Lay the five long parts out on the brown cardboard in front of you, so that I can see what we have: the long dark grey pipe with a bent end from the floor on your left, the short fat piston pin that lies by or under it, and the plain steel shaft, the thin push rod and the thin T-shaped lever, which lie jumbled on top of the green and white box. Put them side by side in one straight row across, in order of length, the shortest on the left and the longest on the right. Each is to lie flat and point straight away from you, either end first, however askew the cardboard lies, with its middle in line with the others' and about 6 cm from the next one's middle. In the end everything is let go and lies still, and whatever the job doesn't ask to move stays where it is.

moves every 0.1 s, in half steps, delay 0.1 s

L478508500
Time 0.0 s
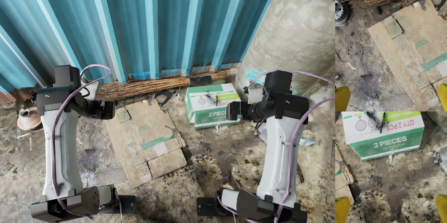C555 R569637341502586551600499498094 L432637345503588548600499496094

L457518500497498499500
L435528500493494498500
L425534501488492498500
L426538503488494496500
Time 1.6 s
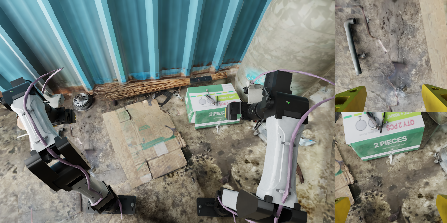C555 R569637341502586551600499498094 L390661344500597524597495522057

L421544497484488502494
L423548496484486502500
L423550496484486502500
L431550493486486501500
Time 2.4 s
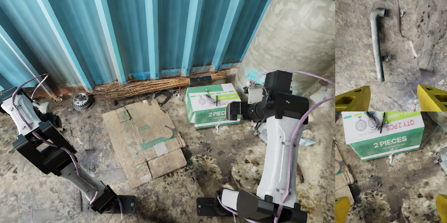C555 R569637341502586551600499498094 L371677344498599510594498534050

L470524495
L473522496
L477518496496498500500
L481518495
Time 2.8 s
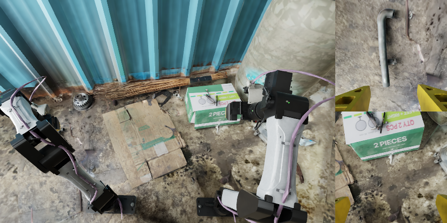C555 R569637341502586551600499498094 L367680344498600510593499536050

L481516495
L481514495
L481512495
L485508495
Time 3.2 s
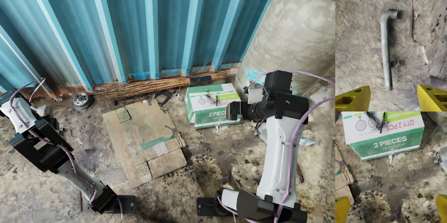C555 R569637341502586551600499498094 L365683344498600509593499537050

L490504495
L491502495
L493500494
L493500494
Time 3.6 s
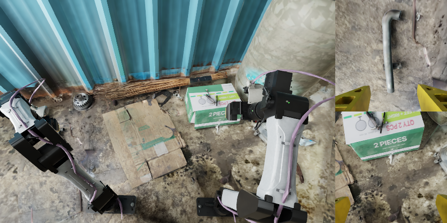C555 R569637341502586551600499498094 L364684344498600509593499536050

L493500494
L495500493
L498502494
L500502496
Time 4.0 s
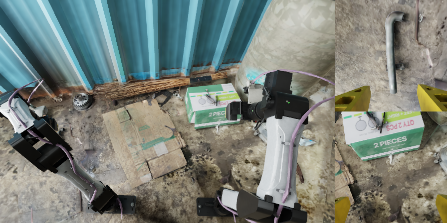C555 R569637341502586551600499498094 L363684344497600509593500536050

hold
hold
hold
hold
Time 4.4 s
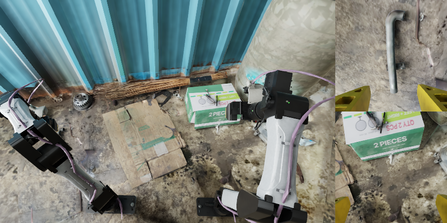C555 R569637341502586551600499498094 L363684344497600508593500536050

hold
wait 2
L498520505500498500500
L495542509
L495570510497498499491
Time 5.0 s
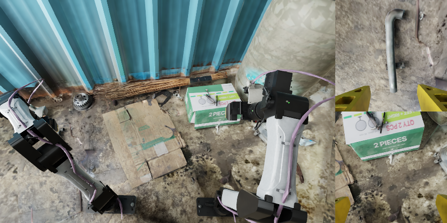C555 R569637341502586551600499498094 L363684344498600508593499536050

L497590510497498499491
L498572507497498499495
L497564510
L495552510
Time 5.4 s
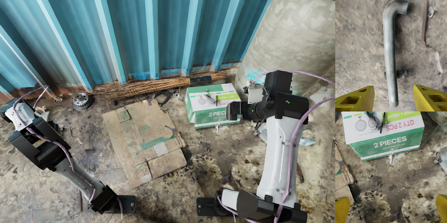C555 R569637341502586551600499498094 L363695344500600505593498536042

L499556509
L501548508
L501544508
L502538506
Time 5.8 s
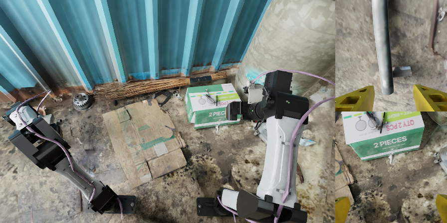C555 R569637341502586551600499498094 L362702344499600506593499536042

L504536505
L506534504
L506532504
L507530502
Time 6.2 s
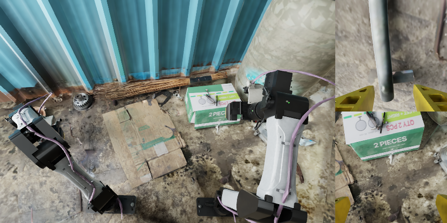C555 R569637341502586551600499498094 L362705345498600507593499536042

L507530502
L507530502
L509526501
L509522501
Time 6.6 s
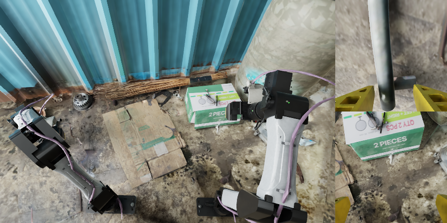C555 R569637341502586551600499498094 L361707345498600507593500536042

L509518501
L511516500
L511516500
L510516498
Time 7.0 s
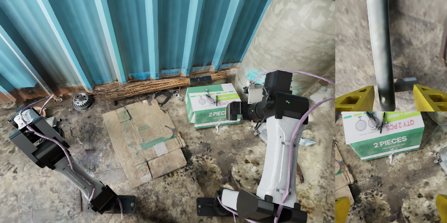C555 R569637341502586551600499498094 L361708345498600507593500536042

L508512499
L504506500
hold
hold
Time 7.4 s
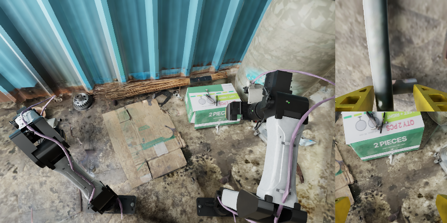C555 R569637341502586551600499498094 L362710344498600506593499538042

hold
L503478501
L503456501
L491440516
L479426534501500502500
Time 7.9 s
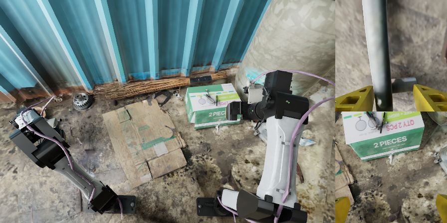C555 R569637341502586551600499498094 L362709344499600506592499538042

L466440556
L468472560497500497500
L488498535493500492500
L496514523490500491500
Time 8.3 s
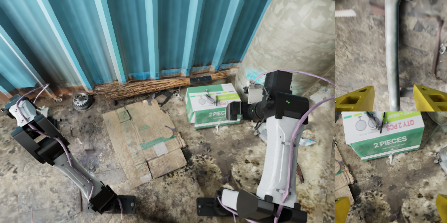C555 R569637341502586551600499498094 L355701355495599509593501538042

L498514516493500492500
L487508527
L489504521
L497506510
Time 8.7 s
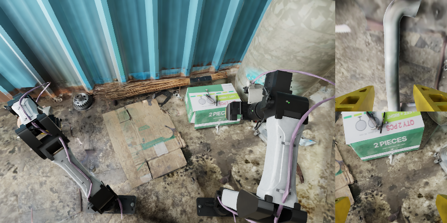C555 R569637341502586551600499498094 L353705359498600506593499538042

L501508504
L499508503
L499514503
L500518504
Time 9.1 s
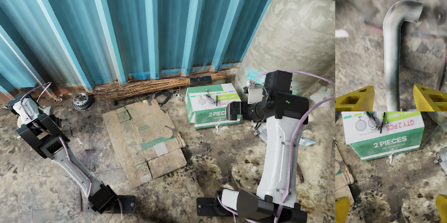C555 R569637341502586551600499498094 L353707359499600506593499538041

L501518502
L501518502
L501518502
L499512503
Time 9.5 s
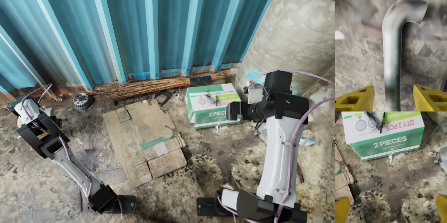C555 R569637341502586551600499498094 L353709359499600506593499538041

L499508503
L499504503
hold
hold
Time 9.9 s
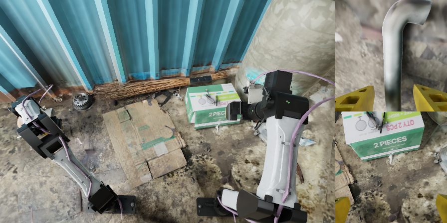C555 R569637341502586551600499498094 L353710360499600506593499538041

hold
L501500502498500501460
L501498502500500500460
L501496502500500500481
L499496503500500500484
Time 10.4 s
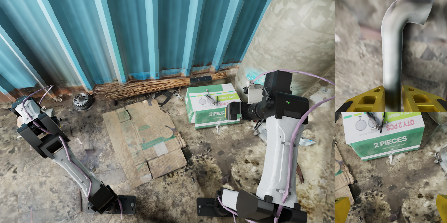C555 R569637341502586551600499498094 L353711360499600505593499538017

L498498501500500500484
L499498503500500500484
L499486503
L500476500
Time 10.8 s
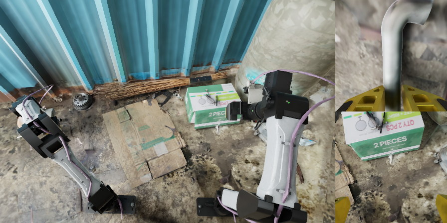C555 R569637341502586551600499498094 L353711360499600505593499538017

L500442500
L503412497
L503424497
L508454493
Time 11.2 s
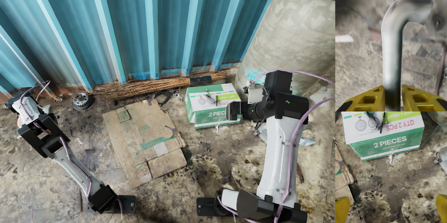C555 R569637341502586551600499498094 L351703361497600507593500538017

L516488485493500494490
L514494486496500495490
L506494493
L502494495
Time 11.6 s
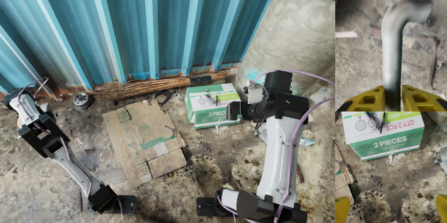C555 R569637341502586551600499498094 L352700361499600505593499538017

L502494495
L502494495
L502494495
L500492496
L499490498
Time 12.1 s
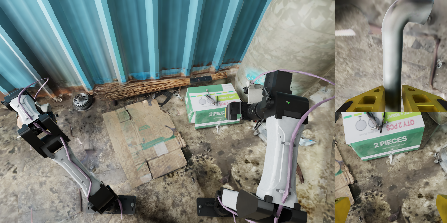C555 R569637341502586551600499498094 L353701360500600505593499538017

L497488499
L498488501
L496486501
L497486503
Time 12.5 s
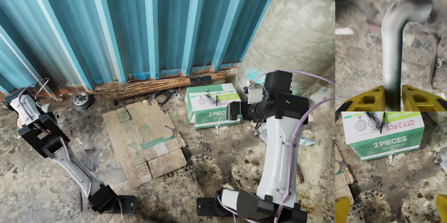C555 R569637341502586551600499498094 L353701360500600504593498538017

L497488503
L499492503
L498496501
hold
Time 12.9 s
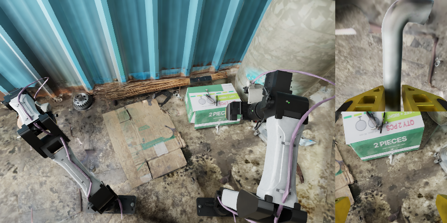C555 R569637341502586551600499498094 L353700360499600505593499538017

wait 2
L519496499
L540492497
L566488493
L578482502503504503490
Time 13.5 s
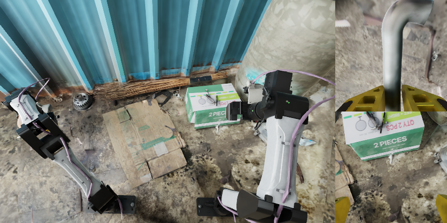C555 R569637341502586551600499498094 L357699358500600503593498538017

L582482506506504504490
L553490509506502504490
L550496508506500504490
L558502505505502502490
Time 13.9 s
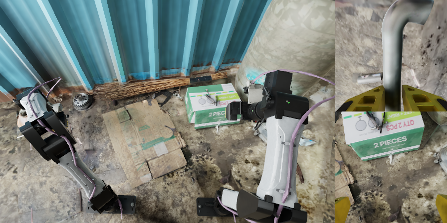C555 R569637341502586551600499498094 L370695357500600504594499534017

L577504498
L563500503503504501490
L561496508505504502490
L563500503505502502490
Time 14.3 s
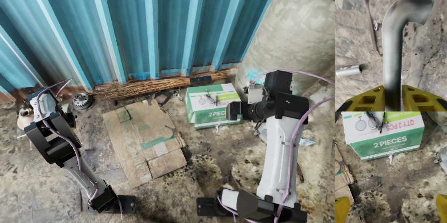C555 R569637341502586551600499498094 L382693355500600505595499531017

L578504495504502500490
L564504498
L563502503504502500490
L566504504504502500490
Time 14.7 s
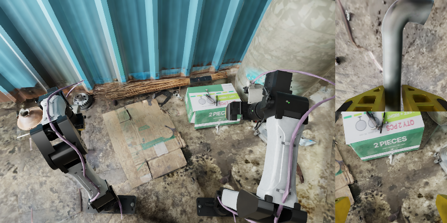C555 R569637341502586551600499498094 L393692354499600506596499528017

L581506498502504499490
L566504500
L565504500502502499490
L569508494502500499490
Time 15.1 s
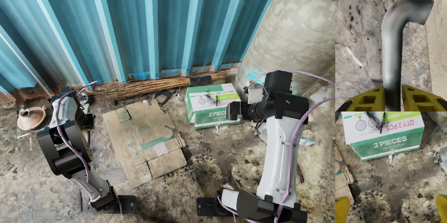C555 R569637341502586551600499498094 L405691353499600508597499523017

L582510491502500499490
L567508495
L564506498502500499490
L566508498502500499490
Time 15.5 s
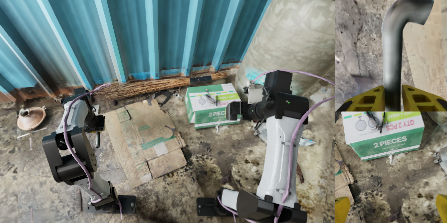C555 R569637341502586551600499498094 L417690352499600510598499520017

L580512494500502500490
L567510495
L565510496500500500490
L565512496500498500490
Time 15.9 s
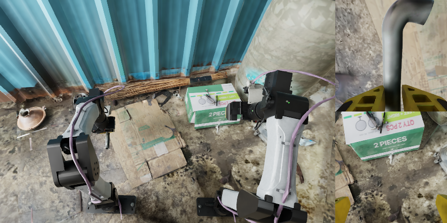C555 R569637341502586551600499498094 L429689351500599511599498516017

L576512491500498500490
L565512496
L562512495501498502490
L565514496501498502490
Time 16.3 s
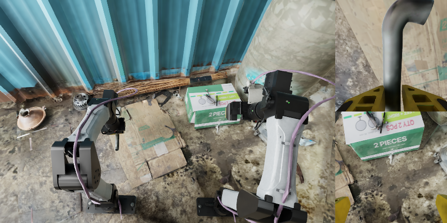C555 R569637341502586551600499498094 L441689349501599511599498513017

L577514493501500502490
L562512495
L561514495501496502490
L565514496501496502490
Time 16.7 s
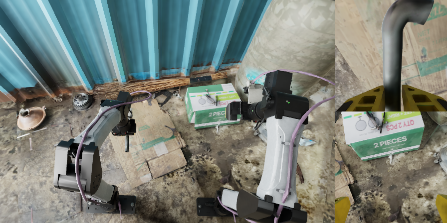C555 R569637341502586551600499498094 L453689348501599512600498509017

L575516494501498504490
L562516495
L559518498501496502490
L565522500501496504490
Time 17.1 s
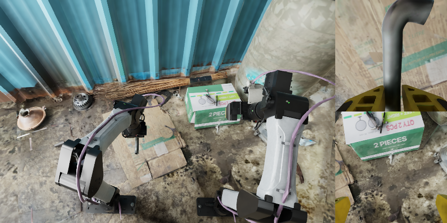C555 R569637341502586551600499498094 L465689345502599514600497505017

L578524502501498504490
L566524504
L566522509501498504490
L571520511
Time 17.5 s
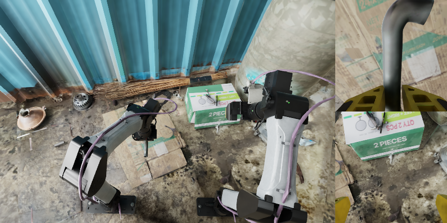C555 R569637341502586551600499498094 L476691343502599513600498503017

L584522510503498503490
L570522509
L566530510501496504490
L568538510501496504490
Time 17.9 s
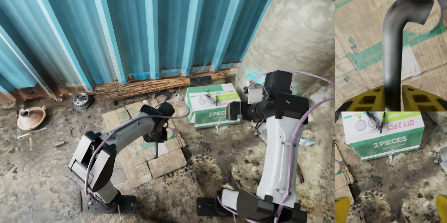C555 R569637341502586551600499498094 L487692342502599514600498500017

L576544509502496506490
L565540507
L545548510503494503490
L527554515503494503490
